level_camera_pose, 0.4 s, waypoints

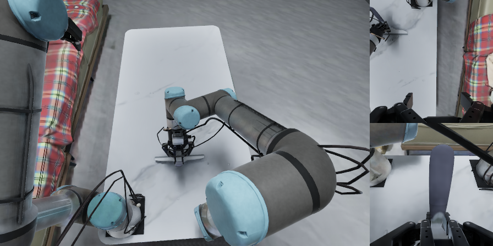R -34 852 333, 3 86 -51, -100 0 -6, 26. L -351 393 493, -2 96 29, -100 0 -7, 88. Camera 961, -1 85 52, 100 1 0
R492713333503586449400500494026 L412598373498596529400500493088

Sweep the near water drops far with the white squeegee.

R491713342503586449400500494000
